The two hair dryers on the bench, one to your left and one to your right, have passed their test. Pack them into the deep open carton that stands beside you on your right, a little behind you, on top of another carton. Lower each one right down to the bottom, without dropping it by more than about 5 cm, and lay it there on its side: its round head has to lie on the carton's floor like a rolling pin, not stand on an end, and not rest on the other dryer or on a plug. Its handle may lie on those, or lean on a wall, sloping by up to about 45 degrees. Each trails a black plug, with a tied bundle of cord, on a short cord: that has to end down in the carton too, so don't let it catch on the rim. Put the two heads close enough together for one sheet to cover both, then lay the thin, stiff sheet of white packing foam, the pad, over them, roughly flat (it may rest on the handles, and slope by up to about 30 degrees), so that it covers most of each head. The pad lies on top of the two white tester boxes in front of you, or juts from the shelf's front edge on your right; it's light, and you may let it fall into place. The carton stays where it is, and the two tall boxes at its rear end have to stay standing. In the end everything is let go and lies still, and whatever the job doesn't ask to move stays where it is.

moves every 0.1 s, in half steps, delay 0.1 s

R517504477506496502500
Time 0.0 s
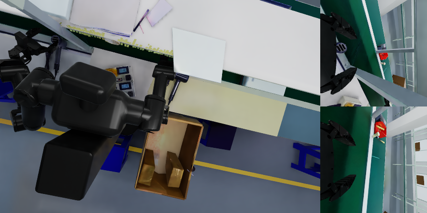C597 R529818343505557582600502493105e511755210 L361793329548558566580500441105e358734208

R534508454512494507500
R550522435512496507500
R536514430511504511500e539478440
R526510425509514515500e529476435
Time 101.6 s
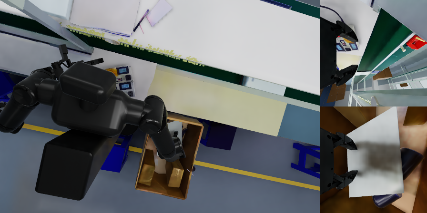C597 R561874145530595497506501600080e527731170 L431793291575557533561421499090e342719209

hold
hold
R498502502500504500500
R500504502500508500500
R500508502500516500500
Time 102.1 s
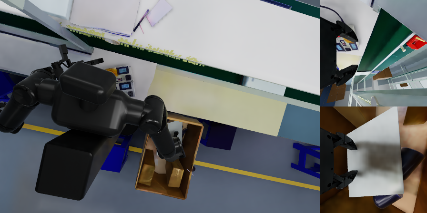C597 R561874145530595497508501600080e526732170 L431793291575557533561421499090e342719209

R500506502500522500500
R502502504500524500500
R500500504500524500500
R498500504500524500500
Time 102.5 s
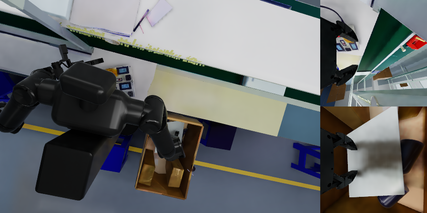C597 R561875145529595492523501597080e526732170 L431793291575557533561421499090e342719209

R496500504500524500500
R494500504502524500500
R492502504502522500500
R490502503500520500500
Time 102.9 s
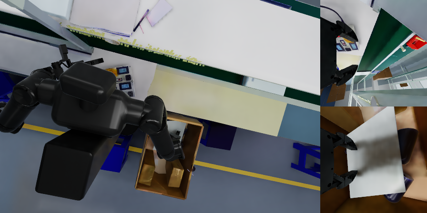C597 R561875145528595487539501592080e526731169 L431793291575557533561421499090e342719209

R488502503500520500500
R490502503500520500500
R492500504500518500500
R496500504500510500500
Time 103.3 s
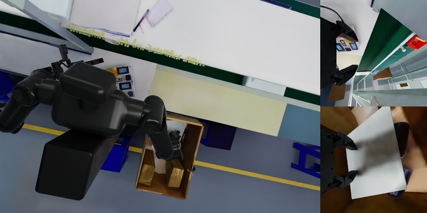C597 R559876145525595483552501586080e524731169 L431793291575557533561421499090e342719209

R498504500
hold
hold
hold
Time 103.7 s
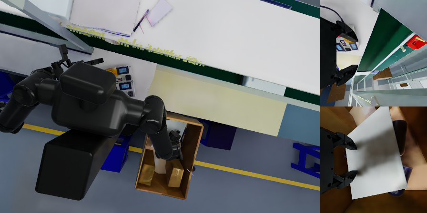C597 R558876146525595483554501584080e524731169 L431793291575557533561421499090e342719209

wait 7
R494500504
R486500507500502500500
R477502511500504500500
R475502515500506500500
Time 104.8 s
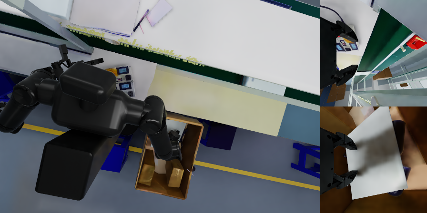C597 R557876146525595482555501584080e523731168 L431793291575557533561421499090e342719209

R485500509
R485500509
R485500509500502500500
R483500509502504502500
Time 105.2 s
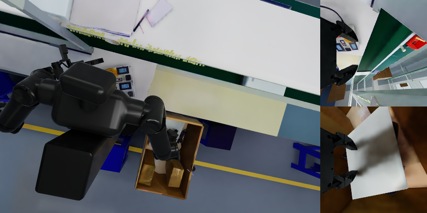C597 R553876148525595481557501582080e521731167 L431793291575557533561421499090e342719209

R490500507
R490500505
R488500507500502500500
R486500507
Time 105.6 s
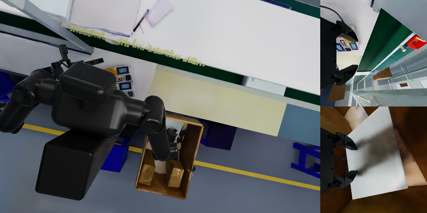C597 R551876149524595481559501581080e520731167 L431793291575557533561421499090e342719209

R490500507500502500500
R496500504
hold
hold
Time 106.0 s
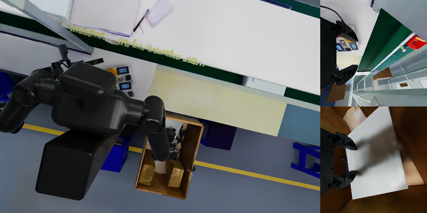C597 R549876150523595481560501580080e519729166 L431793291575557533561421499090e342719209

hold
R500500500
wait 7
R500474500
R500450500
R511416487502498500500
R519394479
R520382471500498502500
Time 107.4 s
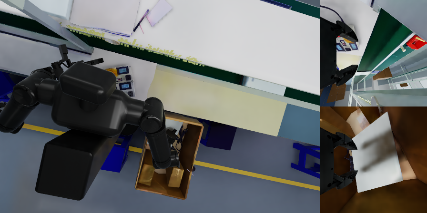C597 R550865150523596483559500581080e521718158 L431793291575557533561421499090e342719209

R513380477502496502500
R509380478
R505380480500498500500
R505380482500496500500
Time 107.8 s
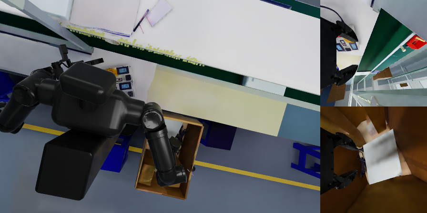C597 R552841147522596485558500582080e524694150 L431793291575557533561421499090e342719209

R507380482
R507382486
R505382488498498500500
R505380488498496500500
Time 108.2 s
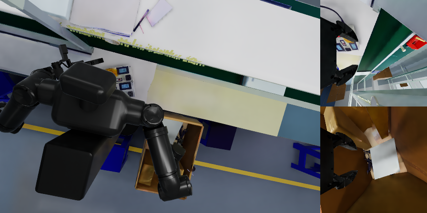C597 R553817145522596485556500583080e524671149 L431793291575557533561421499090e342719209

R505380488496496500500
R505426490
R502472494
R500494500
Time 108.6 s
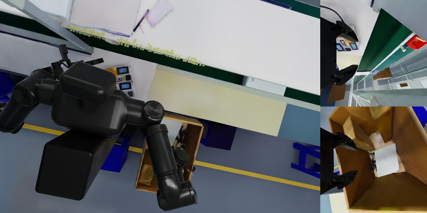C597 R553799143523596484554501584080e523653153 L431793291575557533561421499090e342719209

hold
hold
hold
hold
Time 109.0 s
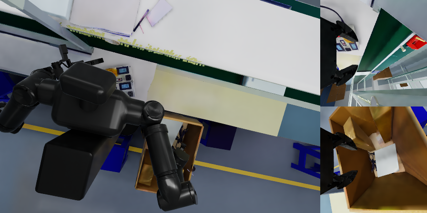C597 R553798143523596484554501584080e523652154 L431793291575557533561421499090e342719209

hold
hold
hold
hold
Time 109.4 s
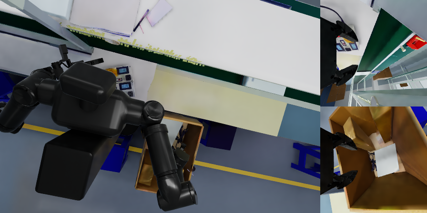C597 R553798143523596484554501584080e523652154 L431793291575557533561421499090e342719209

hold
hold
hold
hold
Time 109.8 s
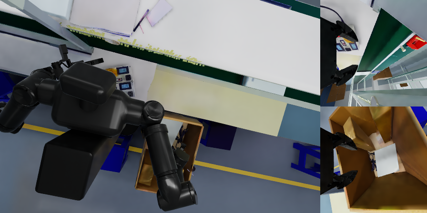C597 R553798143523596484554501584080e523652154 L431793291575557533561421499090e342719209

hold
hold
hold
hold
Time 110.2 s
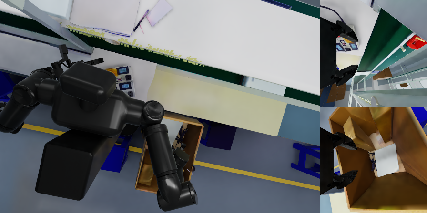C597 R553798143523596484554501584080e523652154 L431793291575557533561421499090e342719209

done
